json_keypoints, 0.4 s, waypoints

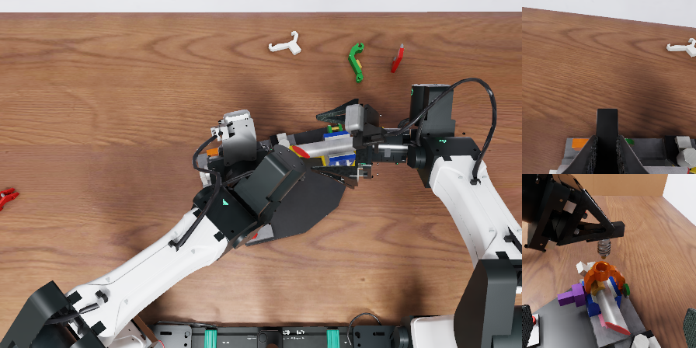R 333 -80 217, 13 96 -24, 99 -13 3, 94. L 345 74 197, 83 22 -51, 24 -97 -3, 13. Camera 41 24 908, 32 0 -95, 0 -100 0
{"right": {"points": [316.5, -195.1, 246.2, 276.1, -72.4, 215.3, 389.0, -87.2, 219.1]}, "left": {"points": [245.2, 48.2, 258.2, 348.9, 58.3, 196.5, 341.3, 89.9, 197.4]}}

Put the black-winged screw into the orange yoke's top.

{"right": {"points": [312.0, -196.8, 235.2, 268.6, -73.8, 208.9, 382.7, -88.0, 205.7]}, "left": {"points": [245.0, 50.0, 245.9, 346.7, 65.4, 183.3, 342.0, 84.9, 183.7]}}
